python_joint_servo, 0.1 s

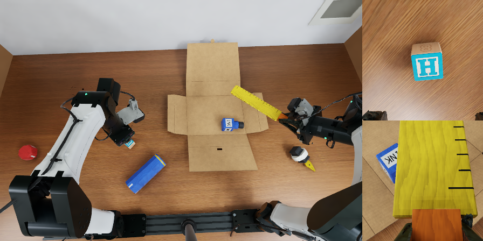R joints -38 89 68 -65 -52 -85, 300 -312 192, 52 59 -62, 76 -65 1, 20. L joints -5 96 74 -68 2 44, 294 220 110, -2 -3 -100, -74 -67 3, 53. Camera 68 20 797, 37 -1 -93, -4 -100 -1
right.servo_j([-0.664, 1.550, 1.186, -1.138, -0.908, -1.491])
right.gripper.move(0.020)
left.servo_j([-0.084, 1.682, 1.285, -1.187, 0.028, 0.766])
left.gripper.move(0.053)

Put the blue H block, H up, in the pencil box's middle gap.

right.gripper.move(0.016)
left.servo_j([-0.098, 1.694, 1.204, -1.073, 0.010, 0.708])
left.gripper.move(0.054)
